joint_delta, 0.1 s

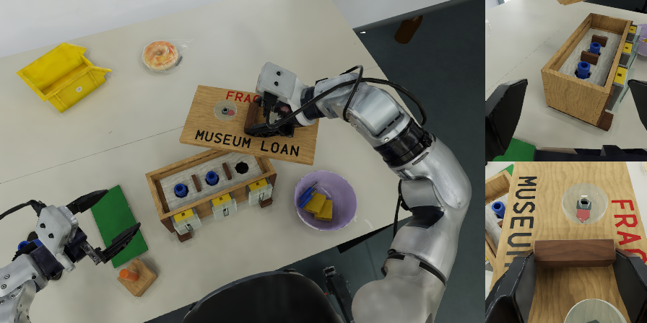R joints -75 -68 37 4 56 53 46, 366 -116 206, 42 66 -62, 84 -54 -1, 56. L joints -11 69 6 -11 -55 21 -55, 292 155 172, 44 -86 -27, -89 -46 0, 82. Camera 82 8 688, 40 -14 -91, -34 -94 0

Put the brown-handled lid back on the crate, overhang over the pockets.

R454556569509438448623459 L500500500500500500500501
